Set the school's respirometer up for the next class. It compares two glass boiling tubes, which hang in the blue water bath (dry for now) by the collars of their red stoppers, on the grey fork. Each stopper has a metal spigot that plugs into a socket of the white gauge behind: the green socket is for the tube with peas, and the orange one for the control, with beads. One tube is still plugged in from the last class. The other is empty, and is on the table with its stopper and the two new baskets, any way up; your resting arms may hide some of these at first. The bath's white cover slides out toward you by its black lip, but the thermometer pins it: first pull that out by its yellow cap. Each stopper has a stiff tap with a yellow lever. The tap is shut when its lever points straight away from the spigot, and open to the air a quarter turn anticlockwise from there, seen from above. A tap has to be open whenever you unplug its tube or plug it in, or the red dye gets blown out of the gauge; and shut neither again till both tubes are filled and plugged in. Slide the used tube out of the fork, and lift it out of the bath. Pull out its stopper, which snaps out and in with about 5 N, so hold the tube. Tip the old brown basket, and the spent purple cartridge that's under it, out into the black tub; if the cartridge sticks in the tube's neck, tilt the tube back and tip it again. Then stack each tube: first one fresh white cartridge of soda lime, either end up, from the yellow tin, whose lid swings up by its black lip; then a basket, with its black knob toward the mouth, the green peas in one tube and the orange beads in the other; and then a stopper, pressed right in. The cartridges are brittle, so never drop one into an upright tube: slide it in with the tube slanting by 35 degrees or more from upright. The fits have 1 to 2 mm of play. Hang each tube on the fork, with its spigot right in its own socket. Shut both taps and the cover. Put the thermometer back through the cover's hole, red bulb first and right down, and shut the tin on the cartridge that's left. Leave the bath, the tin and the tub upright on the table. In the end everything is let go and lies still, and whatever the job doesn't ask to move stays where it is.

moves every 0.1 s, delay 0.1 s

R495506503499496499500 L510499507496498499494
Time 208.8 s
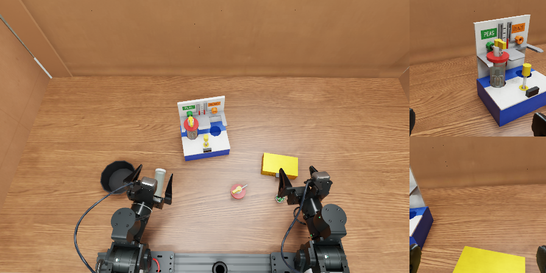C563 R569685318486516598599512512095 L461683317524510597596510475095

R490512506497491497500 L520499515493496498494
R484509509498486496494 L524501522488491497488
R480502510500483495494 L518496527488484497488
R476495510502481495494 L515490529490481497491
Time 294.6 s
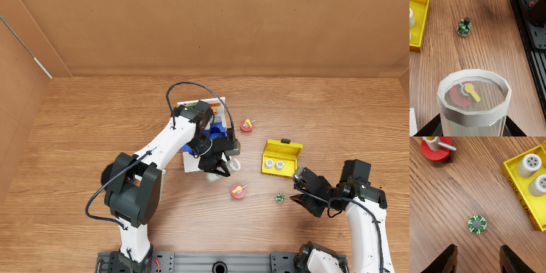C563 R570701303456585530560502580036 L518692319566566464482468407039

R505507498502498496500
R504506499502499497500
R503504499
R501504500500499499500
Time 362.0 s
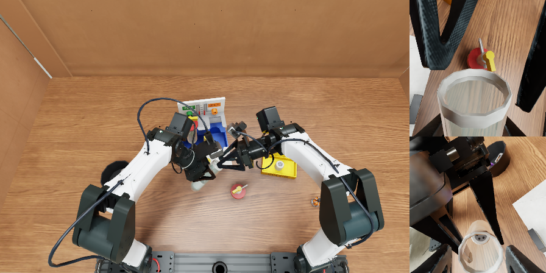C563 R510685324410539482514567573045 L504696318565575490526466410038

R518494516501502499500 L495503494500497502490
R529489517503504496500 L496502495504496503490
R535489515505505493500 L497500495508495504490
R527496509504504493500 L498499495507496504490
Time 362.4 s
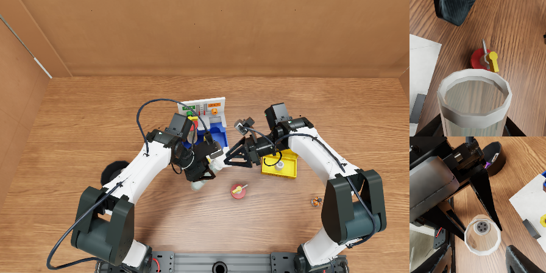C563 R517682326410541484519569570045 L504696319565576494529469409038

R527502503503505490500 L499500495509494505490
R529506497499507487500 L499502497512492506490
R537509493496509483500 L498501496515491507490
R542515490494511481500 L497499498517489507490
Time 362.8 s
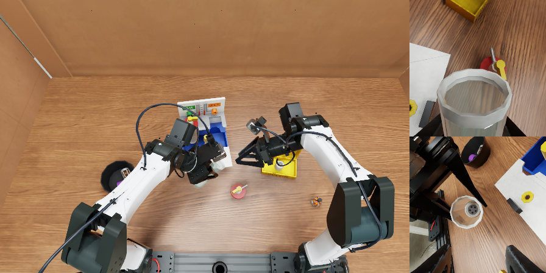C563 R526682325414550489530567568045 L506694320564577508532483407038

R533516492494509484500 L494502498512490507490
R535517491494509483500 L493504499512489507490
R538518489492510481500 L494504502515488508490
R533516491493509484500 L494504501513489507490
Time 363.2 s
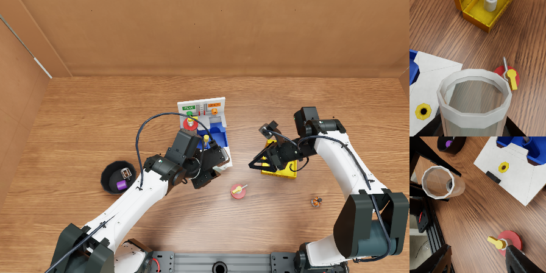C563 R537684322422563495547564561045 L507691320561575526539501408038

R535515491493510483495 L492502502514488507490
R539516488491511481495 L492502505517487508490
R534515489492509484500 L491503503514489507490
R536515490493510483500 L490501505515487508490
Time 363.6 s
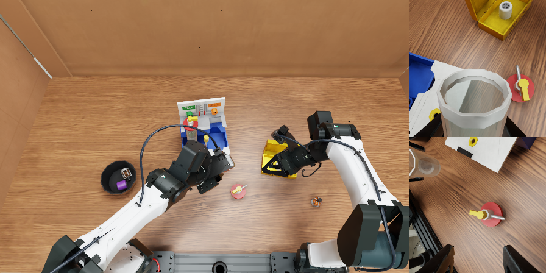C563 R548687319433574499563558551041 L509689320556571542545517412038

R539517488491511481500 L489500506518486508490
R534514489492510484500 L490501505515488507490
R536514488492510483500 L487501506516487508490
R539515486491511482500 L488499507519486509490
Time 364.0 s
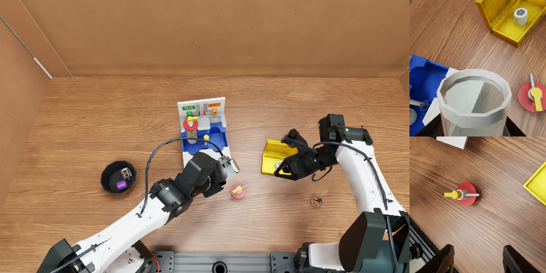C563 R558689316445584501576549542041 L510688321551564557549533419038

R545517484490512479495 L489501506521486510490
R548517484490513478495 L487504507522485511490
R538514486491510482500 L484507507516486511490
R539514487491511482500 L483507507516485512490
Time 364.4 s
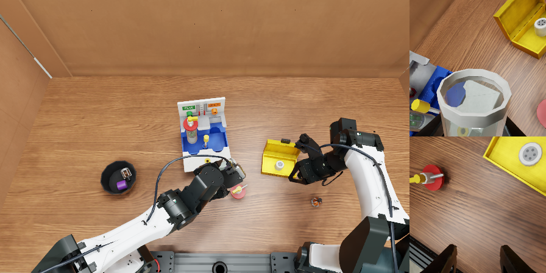C563 R571692313461592501588537530036 L513686322545552573554549432038

R542514487491512481500 L484503507519485512490
R537513488492510484500 L485503505516487511490
R537513488492510483500 L483502505515487511490
R536513487492510483500 L485499505516487510490
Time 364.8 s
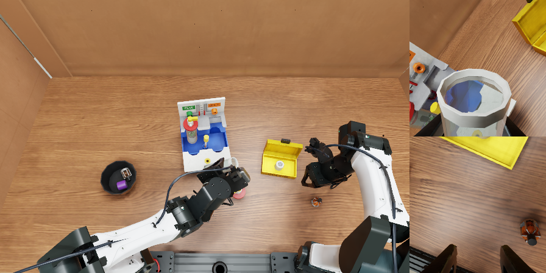C563 R581695310476597498595524518036 L513684323537540584557562446038

R532512487492509485500 L487499503514488509490
R529512490493508486500 L486503502510490509490
R525513491495507488500 L486504502507492508490
R523513492495506489500 L489503501506493507490
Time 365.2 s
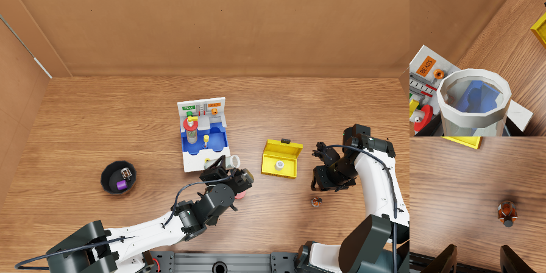C563 R589697307488599494599513510036 L514681325531529591559569458038

R520512491495505491500 L491504500505495506490
R517510493495504492500 L491505499504495506490
R512508494496503494500 L489506499502495506490
R509510495496503495500 L489507499501495505490
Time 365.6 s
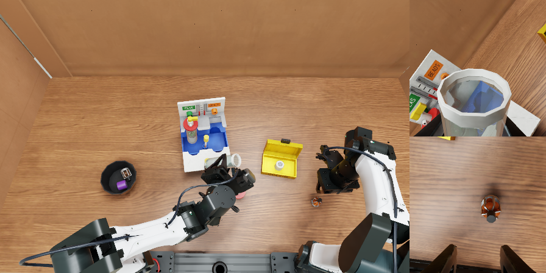C563 R593699305495600492600506506036 L515680325529525592559571462038

R508512495497503496500 L489506499501496504490
R507513495497502496500 L489507499501496504490
R507513494497502496500 L489507499501496504490
R507510495497502497500 L489507499501496504490
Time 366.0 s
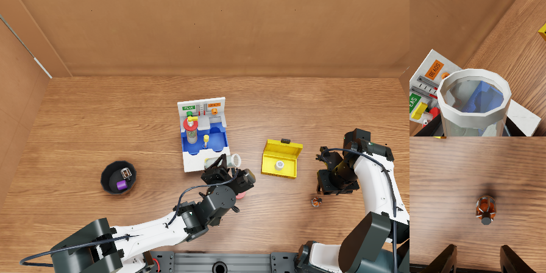C563 R594702305497600492600503506036 L514680325528525593558572463038

R506507495497502497500 L491505499501497504490
R505506496497502498500 L495502499501498502490
R505506496497502498500 L497500500
R504505497497502498500
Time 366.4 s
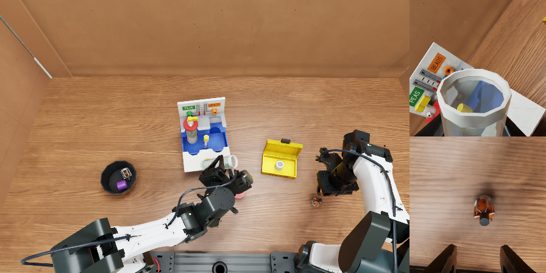C563 R595703304498600491600502506036 L512682325525525593557574465038

R504505497497502498500
R504505497497502498500
R503504498
R501504498
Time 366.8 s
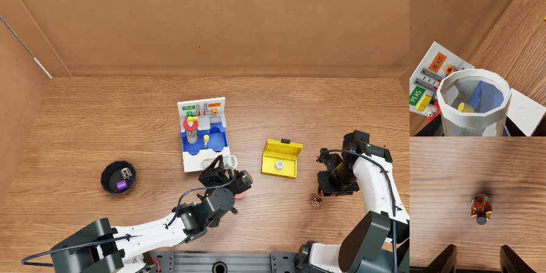C563 R596703304500600490600501504036 L512682325525525594557575465038

R500503499
hold
hold
hold
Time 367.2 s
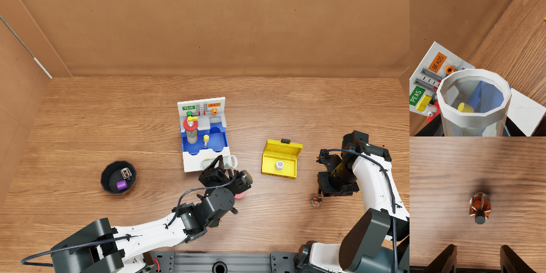C563 R596704303500599489600500503036 L512682325525525594557575465038

hold
R500507500
R500514499500499500500
R500520497
R500521496
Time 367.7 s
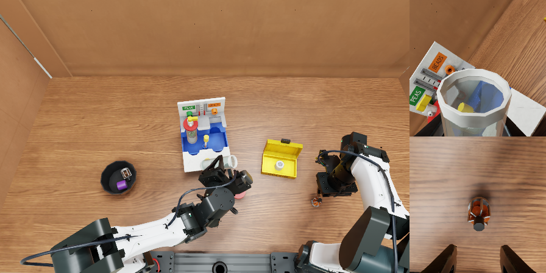C563 R596707304500599490600500503036 L512682325525525594557575465038

R500519496
R500514496
R501511497
R501510498
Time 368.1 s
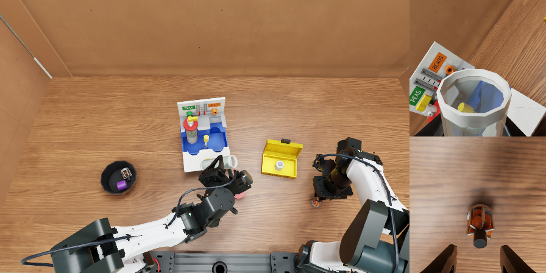C563 R596713303500599489600500503036 L512682325525525594557575465038

R501509498
R501509497
R501508498
R500506498
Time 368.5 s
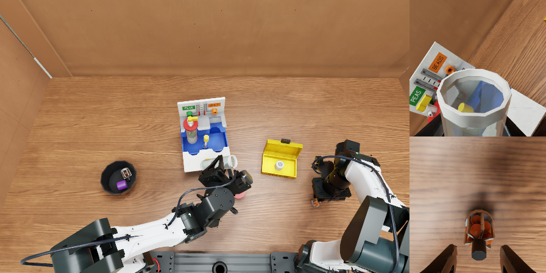C563 R596716303500599489600500503036 L512681325525525594557574465038

R500504498
R501504498
R501503499
R500502499
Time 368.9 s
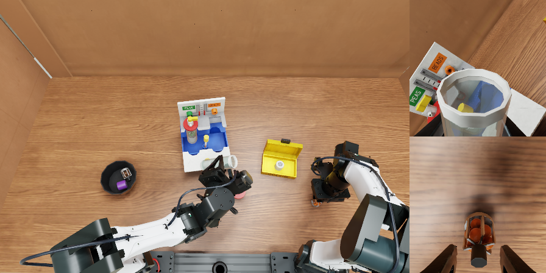C563 R596718303500599489600500502036 L512681325525525594557574465038

hold
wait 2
R500500499500499500495
R500500499500499500495
R500500500500499500490
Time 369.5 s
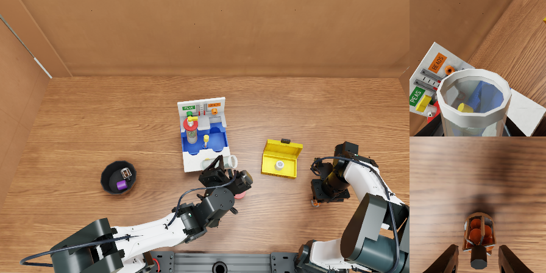C563 R596718302500599488600500503033 L512681325525525594557574465038

R500500500500499500490
R501499500500500500490
R501500500500500500490
R500499500500500500490
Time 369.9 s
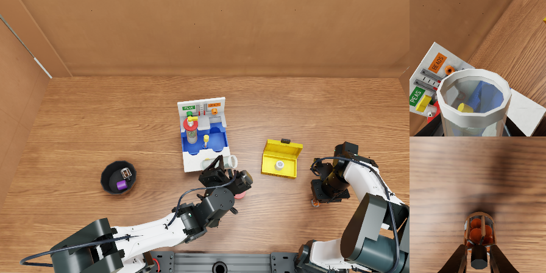C563 R596718302500599488600500504018 L512681325525525594557574465038

R500499500500500500492
R500500500500500500495
R500500500
R500500500
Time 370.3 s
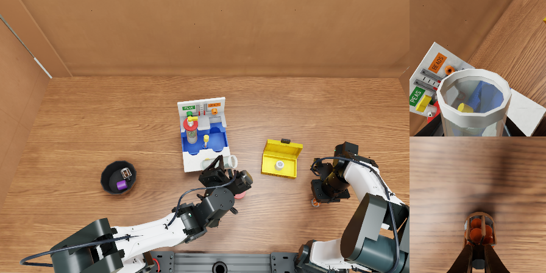C563 R596718302500599488600500504011 L512681325525525594557574465038

R502489505503500499505
R503478509505500498500
R494465512506501501500
R485454516507501504500
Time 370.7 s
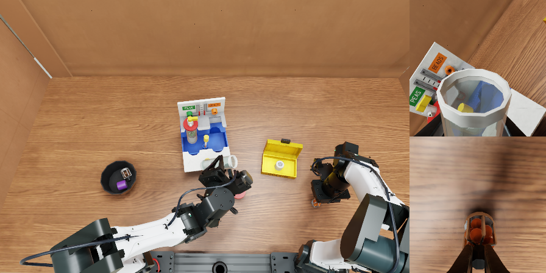C563 R596717301500599487600501504011 L512681325525525594557574465038

R470450519507504510500
R456451520506507517500
R448454520504510522500
R443456520504512524500
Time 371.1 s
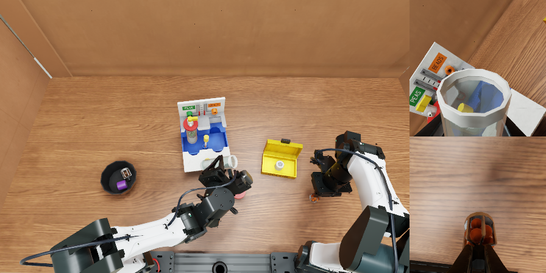C563 R589703303491599486599510502011 L512681325525525594557574465038

R440456520503513525500
R439456518502513526500
R438454518501513527500
R438454517500513528500
